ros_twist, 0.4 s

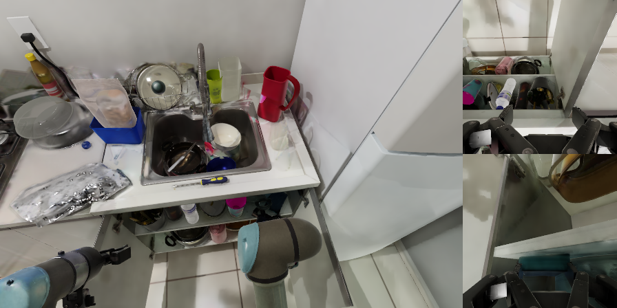R 589 -260 24, 72 -54 -44, 61 80 1, 66. L 376 309 422, 45 -2 -89, 3 100 0, 88. Camera 164 -3 1106, 58 -8 -81, -14 -99 0

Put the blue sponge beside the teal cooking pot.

right_twist: {linear: {x: 0.000, y: -0.002, z: -0.002}, angular: {x: 0.00, y: 0.00, z: 0.00}}
right_gripper: {position: 0.033}
left_twist: {linear: {x: 0.000, y: 0.000, z: 0.000}, angular: {x: 0.00, y: 0.00, z: 0.00}}
left_gripper: {position: 0.088}
